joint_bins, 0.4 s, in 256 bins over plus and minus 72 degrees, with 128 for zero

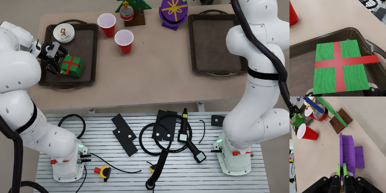R joints 4 36 -4 -68 46 94 -61, 700 -224 159, -15 66 -73, 77 -39 -51, 7. L joints -23 5 40 -136 -39 105 149, 404 395 33, -20 -64 -75, -96 29 1, 77. Camera -223 25 1105, 38 -1 -93, -6 -100 -1

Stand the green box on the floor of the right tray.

128 128 128 128 128 128 128 1 128 128 128 128 128 128 128 106
